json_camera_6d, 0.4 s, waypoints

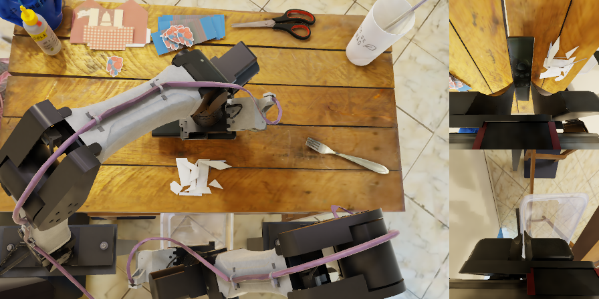R -57 231 875, -37 7 93, -1 -100 8, 2. L -64 -45 821, 4 24 97, 2 97 -24, 37. Camera 846, 7 -23 -97
{"right": {"position": [-0.057, 0.231, 0.875], "rotation": [-0.930, -0.020, -0.367, -0.008, -0.997, 0.075], "gripper": 0.002}, "left": {"position": [-0.064, -0.045, 0.821], "rotation": [0.999, -0.029, -0.036, 0.019, 0.971, -0.238], "gripper": 0.037}}

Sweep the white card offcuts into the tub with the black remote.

{"right": {"position": [-0.057, 0.231, 0.875], "rotation": [-0.930, -0.020, -0.366, -0.008, -0.997, 0.075], "gripper": 0.000}, "left": {"position": [-0.073, -0.038, 0.815], "rotation": [0.998, -0.017, -0.062, 0.002, 0.971, -0.239], "gripper": 0.000}}
